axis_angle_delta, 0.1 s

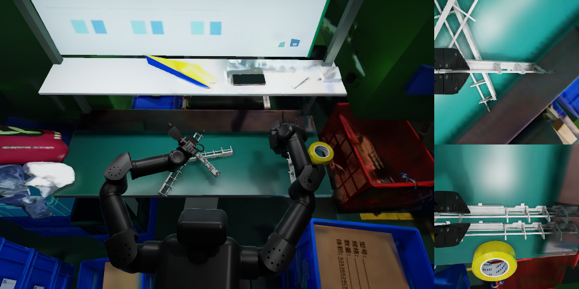R 583 -442 87, 17 -49 -86, 0 -87 49, 17. L 629 100 78, 50 3 -86, 65 -67 36, 5. Camera -148 -44 1255, 56 0 -83, 3 -100 2

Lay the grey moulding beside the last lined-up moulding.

right position: 0.0 -0.1 0.1; rotation: -0.98 -0.18 -0.02 0.2; gripper: 1.7
left position: 0.0 -0.2 3.1; rotation: -0.58 -0.74 -0.35 0.4; gripper: 0.0
